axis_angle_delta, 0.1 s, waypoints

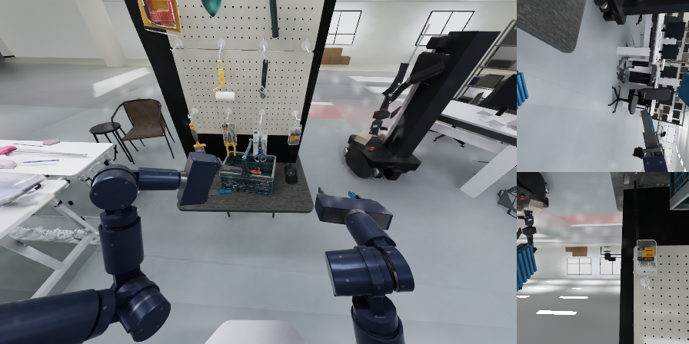R 527 -260 321, 91 -14 -40, 15 99 0, 92. L 561 83 338, 46 -76 -45, 19 -41 89, 92. Base. Head 0 40. Camera 147 -1 727, 77 0 -64, 0 -100 1

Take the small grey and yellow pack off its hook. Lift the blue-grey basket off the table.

right position: 0.0 0.0 0.0; rotation: -0.38 -0.67 0.63 0.1; gripper: 9.1
left position: 0.0 0.0 0.0; rotation: 0.57 -0.42 0.71 0.1
base: 0.5 0.1 0.1
head: 0.0 -0.3
